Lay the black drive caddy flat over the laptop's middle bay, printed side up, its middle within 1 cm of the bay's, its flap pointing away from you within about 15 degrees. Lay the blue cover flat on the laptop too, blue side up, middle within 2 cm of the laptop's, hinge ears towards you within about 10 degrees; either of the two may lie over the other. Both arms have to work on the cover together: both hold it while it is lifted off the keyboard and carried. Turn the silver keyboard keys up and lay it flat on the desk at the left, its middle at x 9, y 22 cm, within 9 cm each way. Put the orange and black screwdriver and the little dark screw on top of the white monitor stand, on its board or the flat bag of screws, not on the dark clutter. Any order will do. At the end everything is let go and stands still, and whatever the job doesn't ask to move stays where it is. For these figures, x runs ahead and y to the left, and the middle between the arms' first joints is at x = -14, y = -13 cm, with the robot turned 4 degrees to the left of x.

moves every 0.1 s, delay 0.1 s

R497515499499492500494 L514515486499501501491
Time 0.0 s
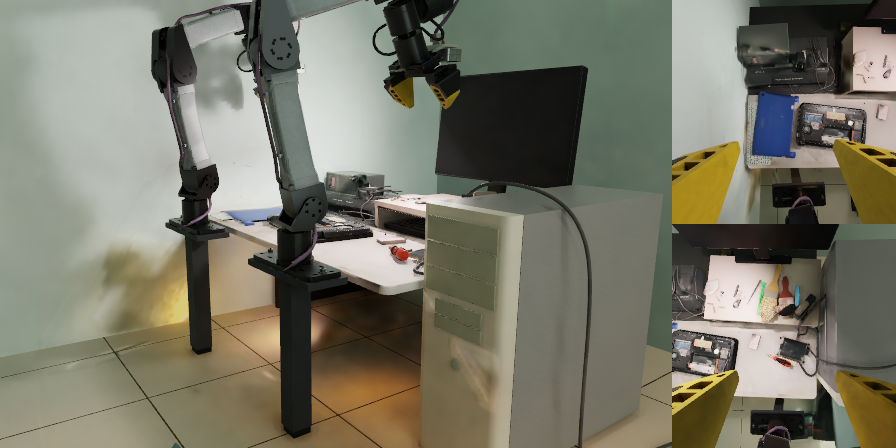C511 R545494526536589528559502419094 L465492635540587528558499418094

R493531498497483500494 L528530473499503502491
R490543498497476500490 L539541462498504502487
R490541500498471498493 L541539465500501500491
R493537503499469496490 L543535470502498498486
R493537504500468495493 L545533471502497497491
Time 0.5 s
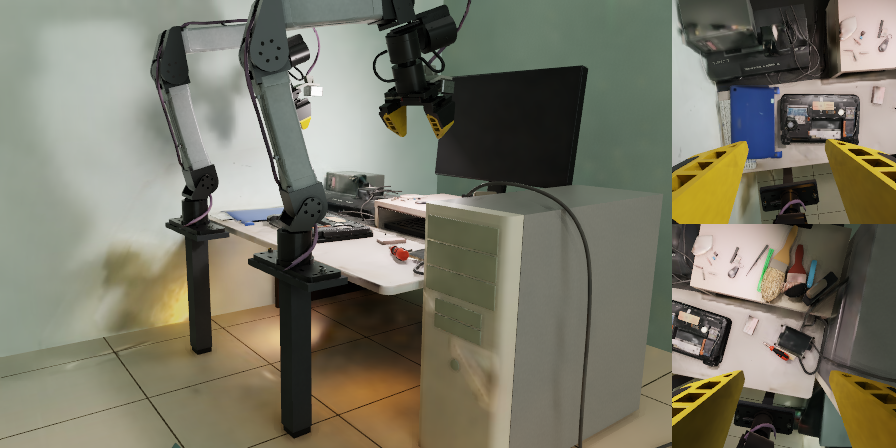C511 R541509523525593528573501432082 L476508620535592518548499412076

R493538504500467496490 L547534471502496498486
R492539503500467496493 L549538471501496499490
R493538503500467496490 L549542470500497499486
R492539503500467496493 L549542469500497499491
R492540503500467497490 L549540468500498499487
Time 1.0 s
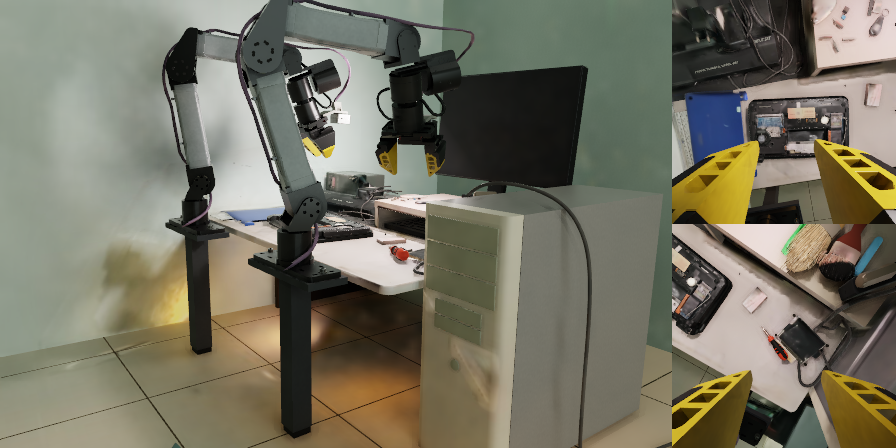C511 R537528522513594531593500462066 L493525604532593516543500410053

R492542502500467498493 L550540466500498499491
R491545502500468499490 L550541465500499499486
R491545501500468499493 L550539464500499498491
R491542501500470499491 L553535464499500497486
R492539501500471499494 L555533463499500496490
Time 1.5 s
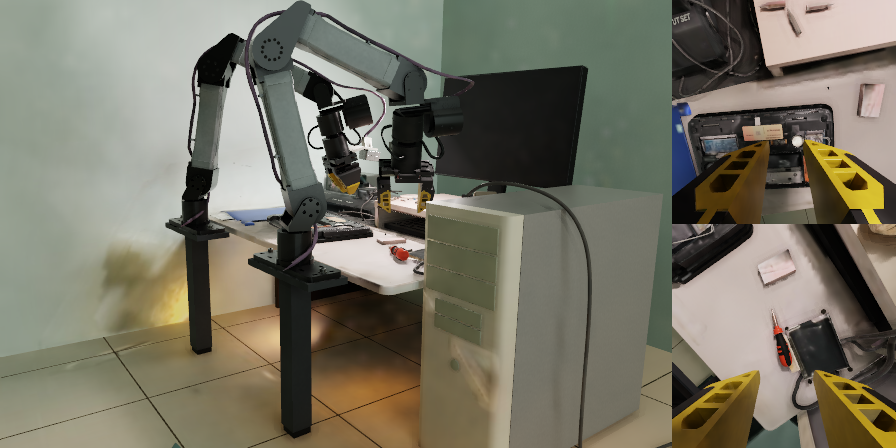C511 R533546520500596529600500499051 L509546587526596513539502408032

R494524502501480499500 L551529467499500497489
R496512503502487499500 L545527470499500498494
R498502503502493500500 L529515482
R496501502502496501500 L517504493500498497500
R493501502502497503500 L507497499500498498500
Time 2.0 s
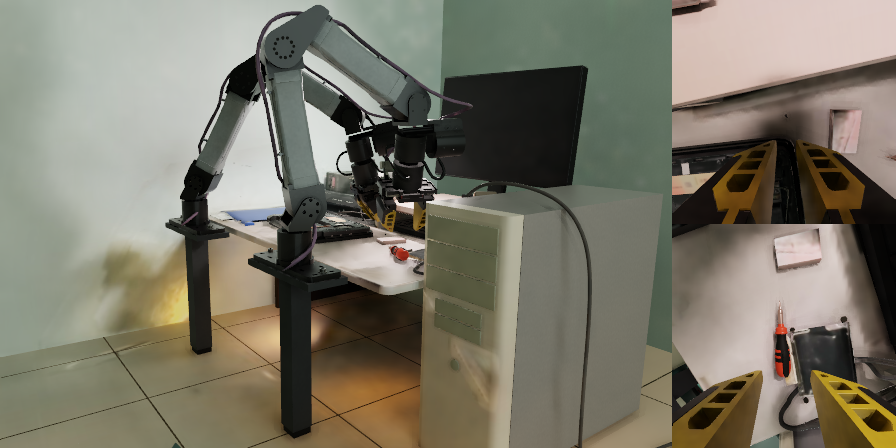C511 R533553520498596529598497518047 L524559575526596511536501407019

R493501502502498503500 L506495501501498498500
R493501502502499503500 L505495501
R493502501501499503500 L505496501
R494502500500500503500 L504497502
R495501499 L502499502
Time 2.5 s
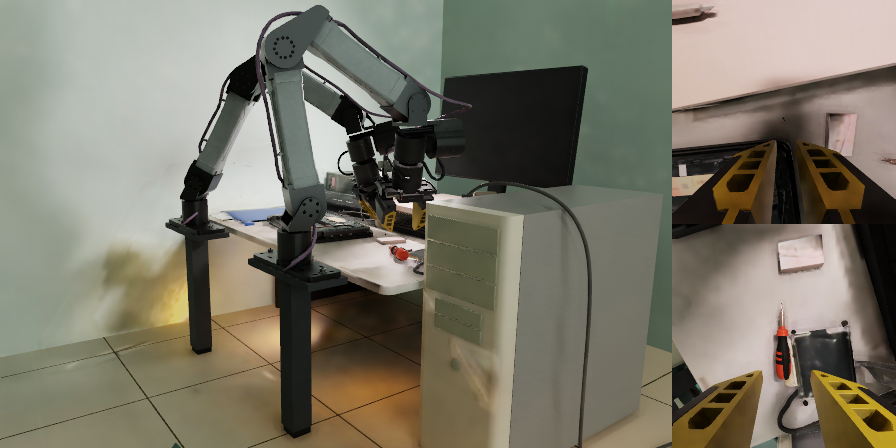C511 R532553521497595530598497520047 L526558575527596511538500407019

R497501500 L501500501
hold
hold
L498503500
L498503500
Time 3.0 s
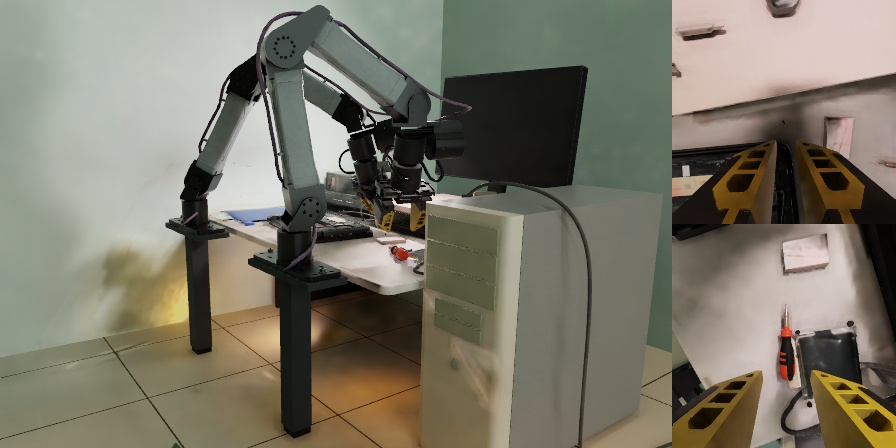C511 R532554521495595530598498520047 L527557575529595512538500408019

L498503500
L498502500
hold
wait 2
R504511500501499498491 L507510502500500499500
R508522501501497496491 L515519504499501497500
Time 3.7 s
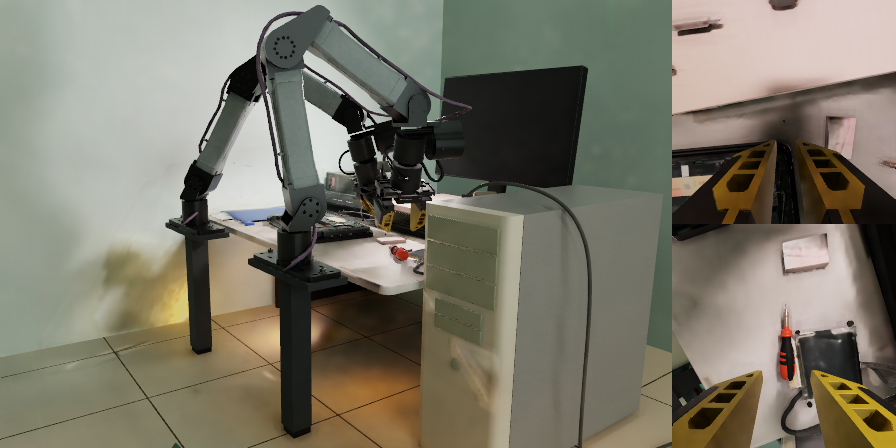C511 R532554521495595530598498520047 L526558575528595512538500408019

R507526501501497496493 L515525505499501498500
R508522502501498496500 L514525505
R509516502502498495500 L509518505
R508514502502498496500 L505514504499500498500
R505510501501498497500 L500511503
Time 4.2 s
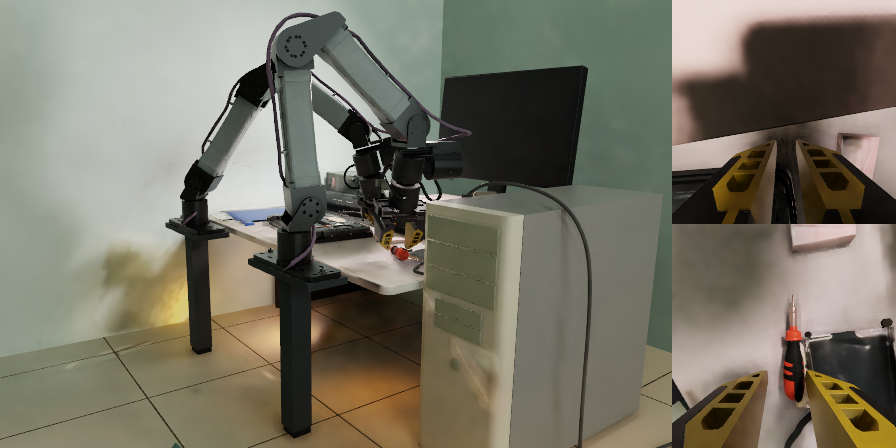C511 R530564520493595529598501521036 L529567576528595512539501408019

R504506501501498498500 L497511503499501501500
R503503500 L497509502
R503501501 L498507502
R503500501 L498505502
R503500501 L498506502
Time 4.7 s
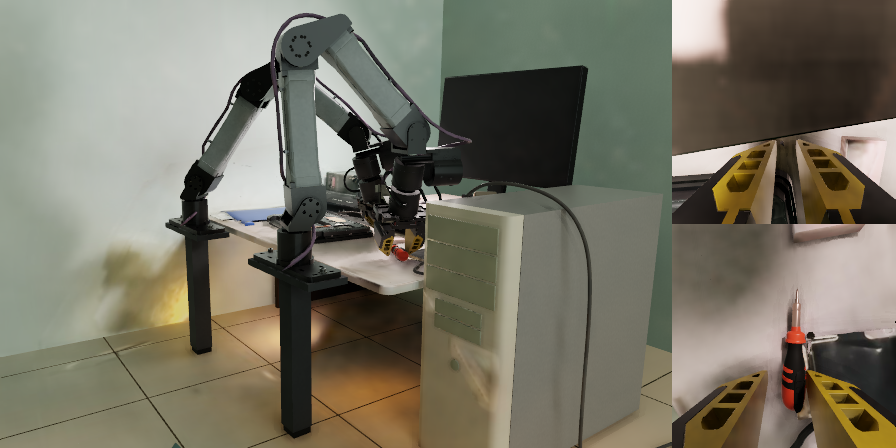C511 R530566520493595529598501521036 L529568576528595512539501408019

R503500501 L498506502
R503500501 L498506502
R503500501 L498505502
R503500501 L497505502
R503500500 L496505501
L496505501
L496505501
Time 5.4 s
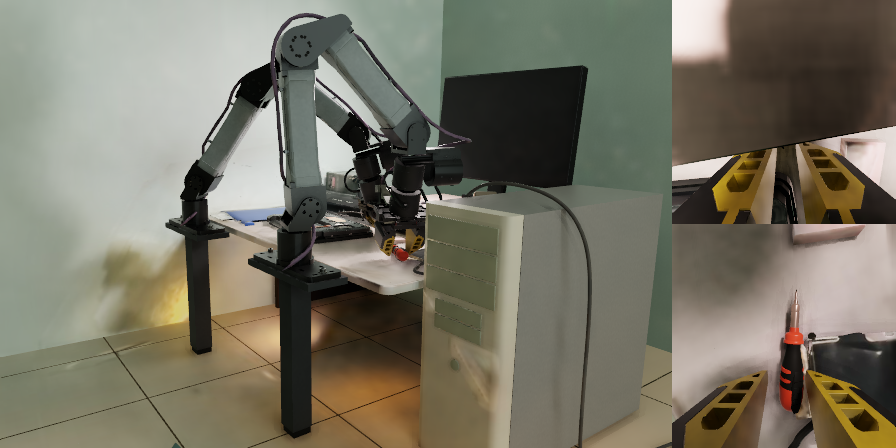C511 R531566521494595530597499523036 L530568576529595512538500407019

L496505501
L496505501
L496504501
L496502501
R500500499499501500473 L496502501500499501481
R500500499499501500473 L496502501500499501481
R499500499499501501487 L495503500500499502495
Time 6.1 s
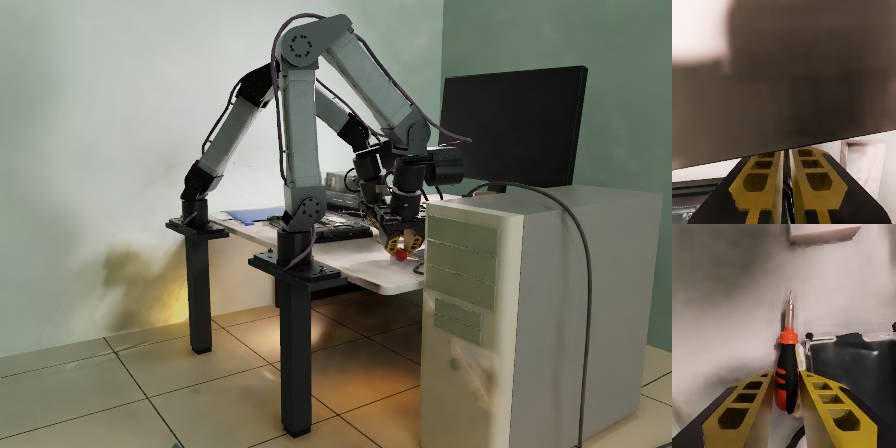C511 R531566521495595531597498523023 L530568576529595512538500407004

R498500499499500501488 L495503500
R498500499499500501488 L495503500
R498500499 L495503500
R498500499 L495502500
R498500499 L495502500
R498493499 L495496500
R498486499 L495489501
R498471499 L490480509
R501457501 L485472518
R504440502502501497490 L476463534
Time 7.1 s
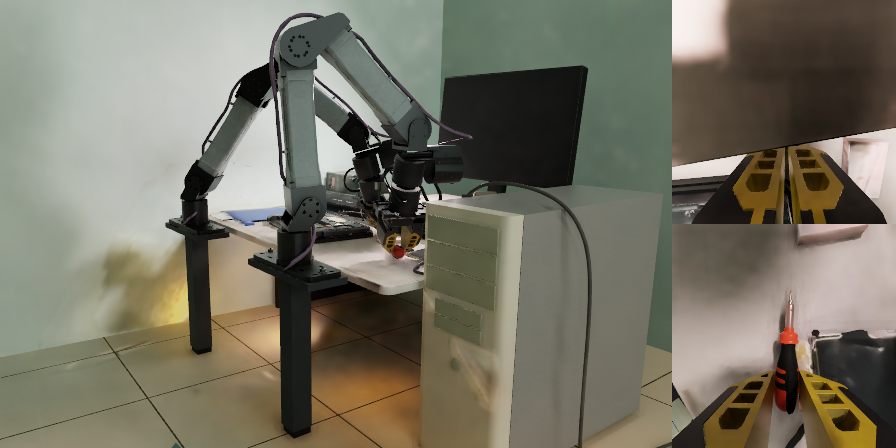C511 R530563520492596528597501523022 L528568577527596512539500408002

R501431502 L475453544
R496444501 L476446549500502494498
R492461500 L478443550501504493498
R490481499500500504490 L481445546501505492498
R493490500 L481448544501506492498
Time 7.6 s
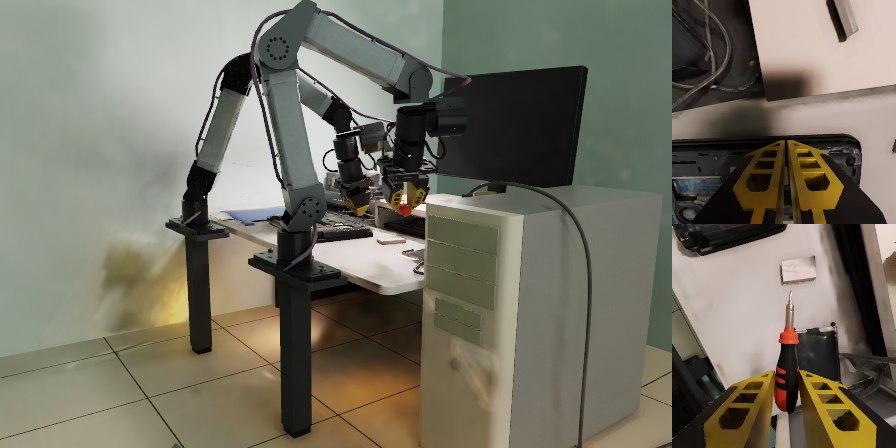C511 R532543520495596529597498522022 L513558597521597512543502410002

R499492501 L490460527501506493498
R502492503 L499470511502507493498
R504492503502500497490 L508478499502507493498
R505492503502500497490 L510480495501506493498
R505493503502500497490 L512479496501504492498
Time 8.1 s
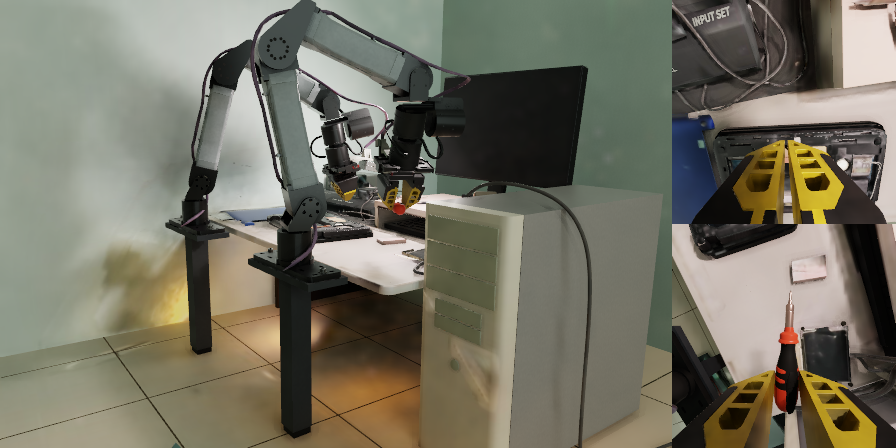C511 R530543520492596528597502522022 L507552607521597512542502409002

R503495503502500497490 L512478497501503492498
R501497502 L512479498502503492498
R501498502 L511482499502502493498
L510488500501501495498
L509493501501500497498
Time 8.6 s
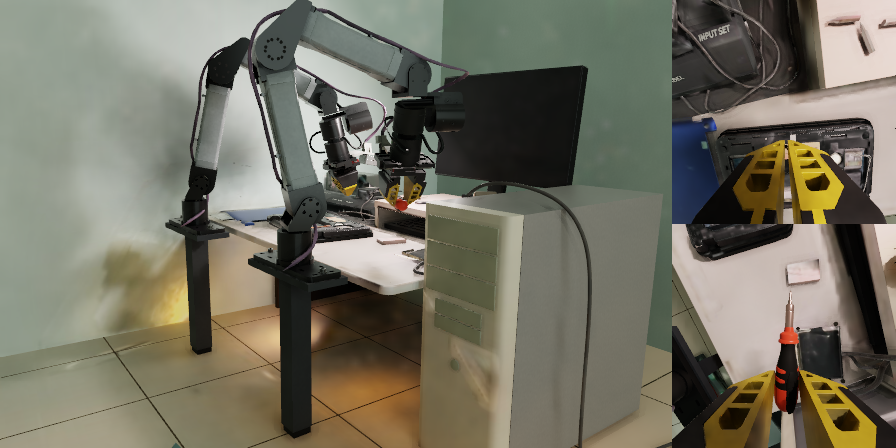C511 R531541520495596529597499522022 L508548606525596512539501408002

L506497502
L503500501
L501502501
L500503500
L500503500
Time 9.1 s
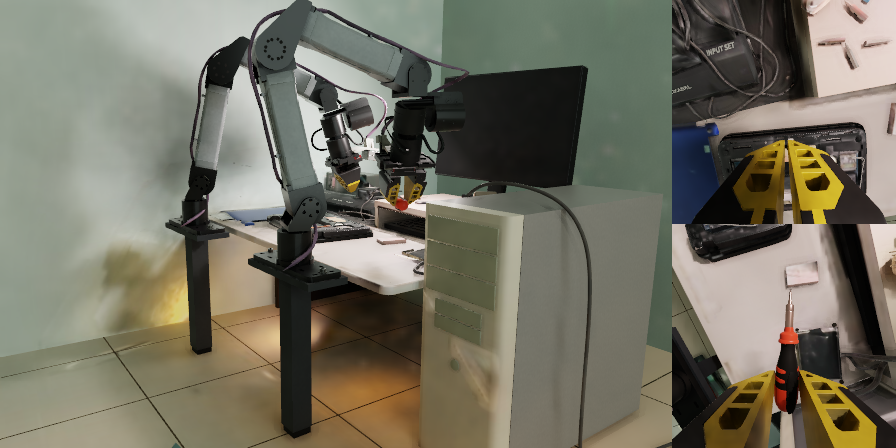C511 R531541520495595530597498522022 L510546606528595512538501408002

L500503500
L500503500
L500503500
L500503500
L500503500
L500503500
R505502518500497501490 L500502500
R511502537500494501490
R518502553500491500490
R525499559501492498490
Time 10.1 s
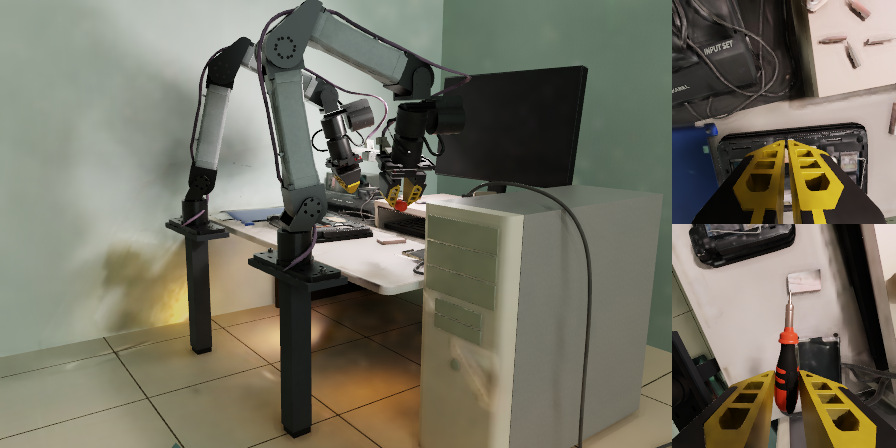C511 R531542524492595529597501525022 L510546606527595512538501408002

R527497558501493497490
R527498557501494498490
R525499557501493498490
R523500557500493498490
R522500557500492499490
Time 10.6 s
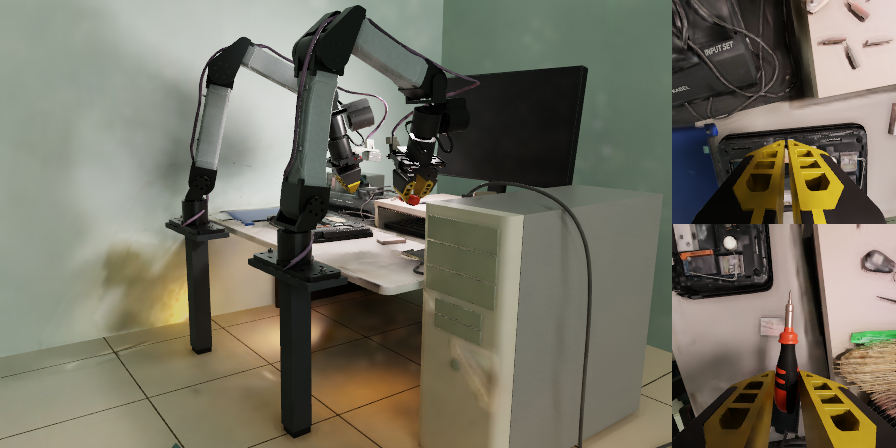C511 R541543551488595529592500540022 L510546606528595512538501408002

R521500556500492499490
R517503546499493500490
R512506536498494500490
R505511520498496501490
R501515509498498501490
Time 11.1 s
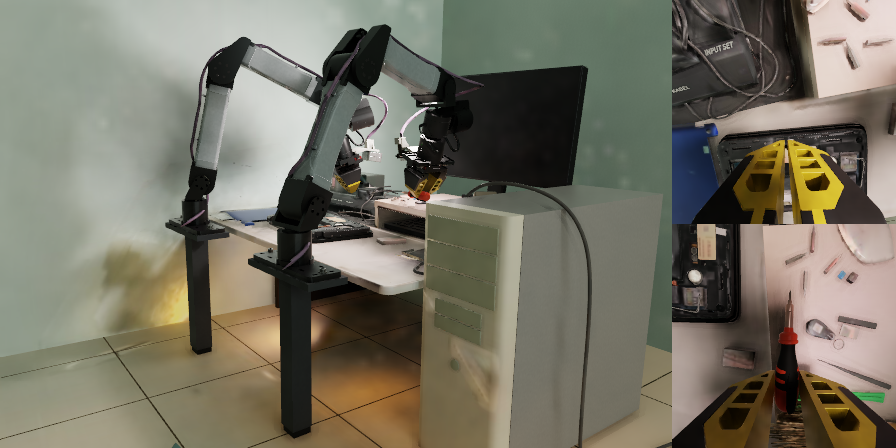C511 R549544572487595529587497549022 L510546606528595512538501408002

R500513502
R500510501
R499510500
R499509500
R499509500498499501515
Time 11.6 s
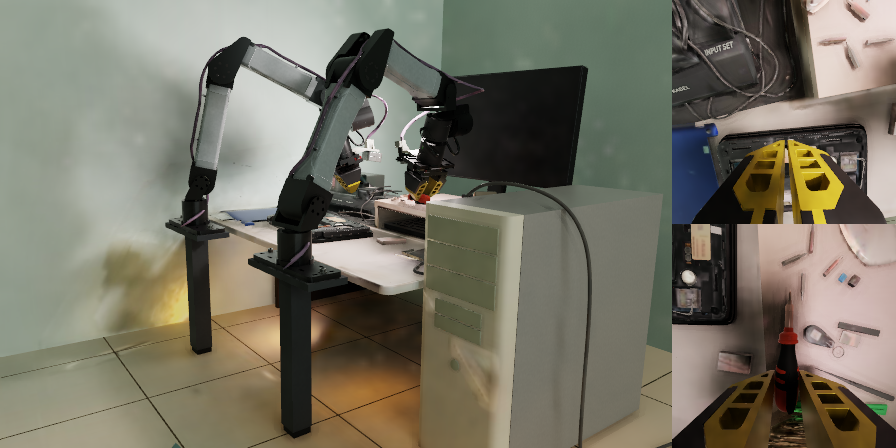C511 R549546573486595528587498550022 L510546606528595512538501408002

R499508500498499501515
R499508500498499501511
R499506500
R499504500
hold
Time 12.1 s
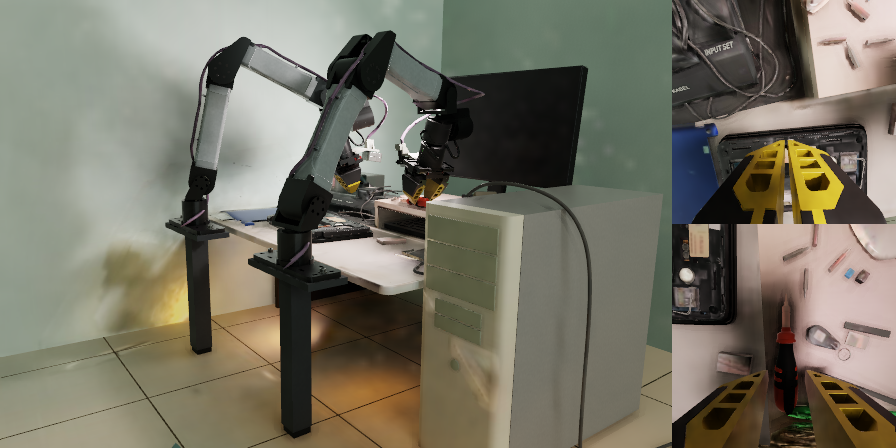C511 R549548573485595527587500550036 L510546606528595512538501408002

R500486499
R500472497
R499470482496502497511
R497474467493504495511
R493487443488507494523 L515499494500504499498
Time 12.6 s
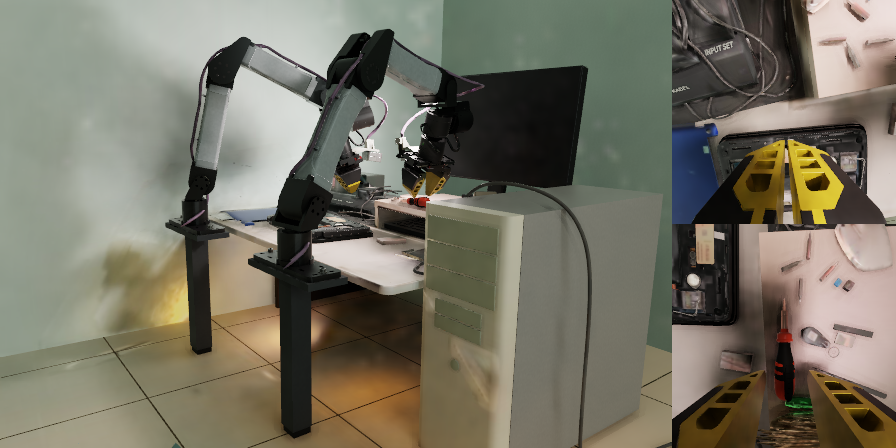C511 R549544573485595526587499550043 L510546606528595512538501408002

R491493428486509492518 L531498487500508497498
R495497420485511489525 L544497482501511496498
R499500421485511487517 L547498480501512496498
R502504429486510486524 L547497481501513496498
R504507434487509487516 L546497482501513496498
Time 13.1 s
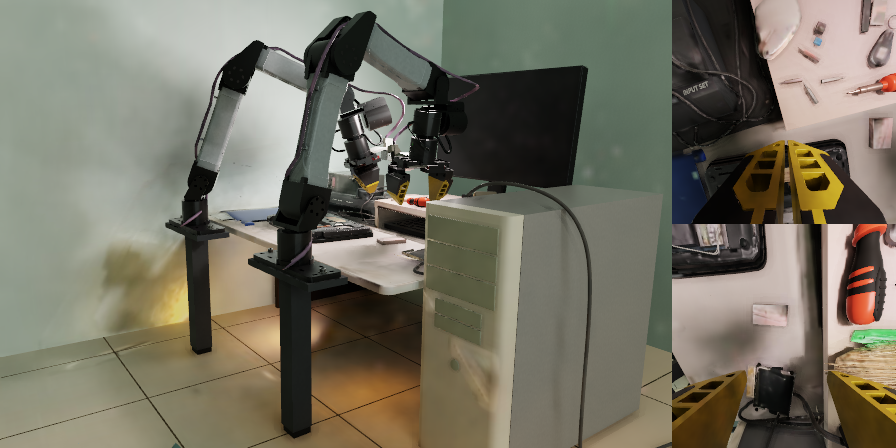C511 R543545546493599509591503541082 L524546601532594510530500405002

R507515447490506489508 L544497482502514497498
R508520458494504490500 L543498481502514497498
R509520472497501492500 L537501483501513498498
R510516481499500493500 L531504485501512499498
R512505491501499492500 L519510490501509500498
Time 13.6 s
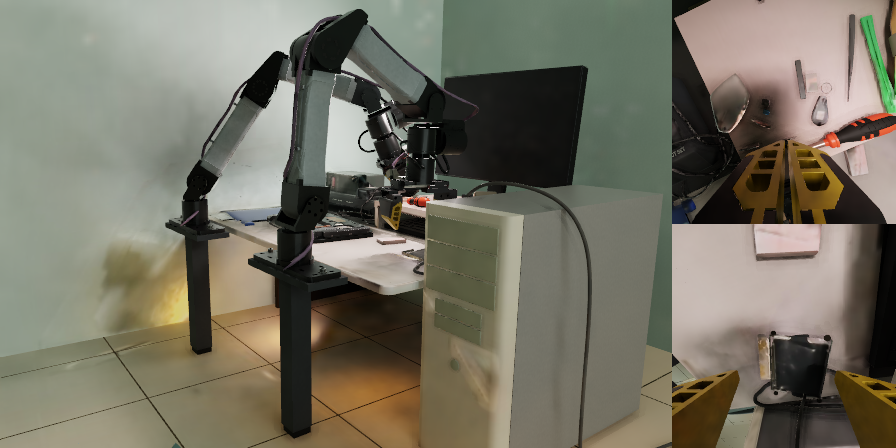C511 R541555528498600498594502533094 L544544594539592506515500401002

R510499495501499493500 L510515494501506501498
R507495496500499495500 L503516497501504501498
R505494496500499496500 L503515499500503500498
R504494495500500497500 L503511500
R503494495500500497500 L502510500
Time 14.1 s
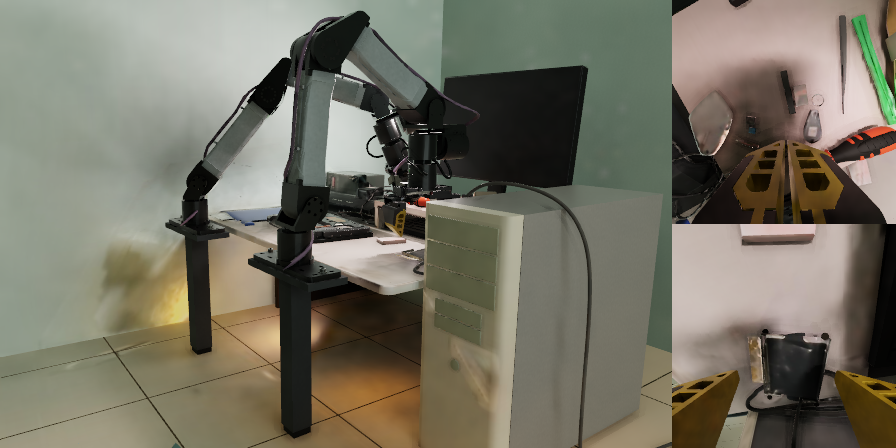C511 R543557527502600499594499533094 L548547592539592504511500401002

R502494496 L500510500500502500514
R501495497 L499510500501502500511
R500498498 L499508500501502501508
L501503500
hold
